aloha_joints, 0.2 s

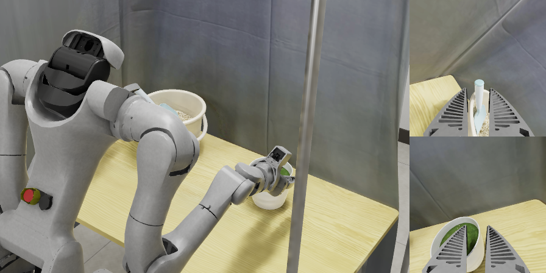R joints -75 5 10 -141 20 -58 -4, 527 -237 138, 87 6 -49, -10 -95 -29, 44. L joints 78 -14 -16 -142 -50 33 24, 532 341 225, 93 21 -29, 35 -61 71, 50. Camera -898 -911 1289, 69 47 -55, 56 -83 0
[1.356, -0.249, -0.283, -2.484, -0.875, 0.571, 0.421, 0.41, -1.301, 0.093, 0.168, -2.466, 0.357, -1.004, -0.075, 0.36]

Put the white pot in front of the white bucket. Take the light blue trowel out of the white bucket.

[1.294, -0.154, -0.272, -2.398, -0.935, 0.519, 0.468, 0.42, -1.231, 0.083, 0.180, -2.392, 0.362, -1.031, -0.072, 0.37]
